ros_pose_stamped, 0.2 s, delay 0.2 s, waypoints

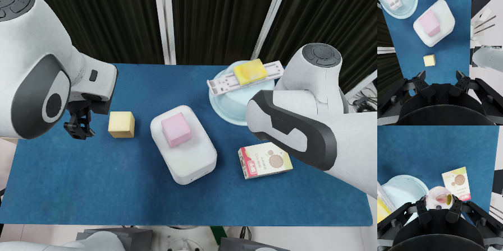R 421 -225 144, -2 -3 -100, -100 0 2, 63. L 333 241 307, 1 3 -100, -100 3 -1, 85. Camera 114 2 849, 37 3 -93, 9 -100 1
right_pose: {position: {x: 0.4212, y: -0.2251, z: 0.1439}, orientation: {x: 0.709, y: -0.705, z: 0.004, w: 0.016}}
right_gripper: {position: 0.0632}
left_pose: {position: {x: 0.3326, y: 0.2413, z: 0.3074}, orientation: {x: -0.697, y: 0.717, z: 0.005, w: 0.014}}
left_gripper: {position: 0.0849}

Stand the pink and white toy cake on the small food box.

right_pose: {position: {x: 0.3393, y: -0.2437, z: 0.1192}, orientation: {x: 0.711, y: -0.703, z: 0.000, w: -0.001}}
right_gripper: {position: 0.0237}
